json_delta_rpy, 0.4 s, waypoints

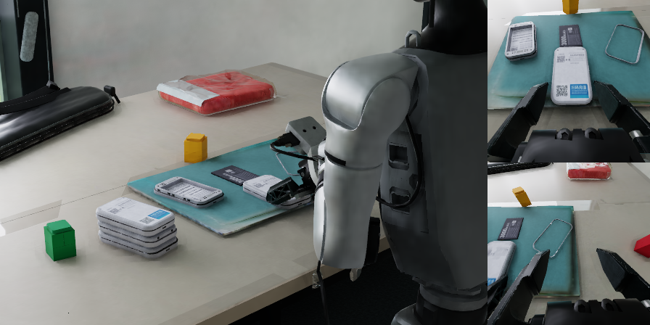R 294 -151 62, 83 2 -56, 1 -100 -1, 72. L 261 8 21, 81 1 -58, 1 -100 -1, 70. Camera -626 849 550, 71 -60 -37, -65 -76 0

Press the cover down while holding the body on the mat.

{"right": {"position": {"x": 0.1, "y": -0.5, "z": 0.1}, "rotation": {"roll": -0.2, "pitch": -0.1, "yaw": 0.0}}, "left": {"position": {"x": 1.5, "y": 0.5, "z": 14.7}, "rotation": {"roll": 0.0, "pitch": -0.1, "yaw": -1.8}}}
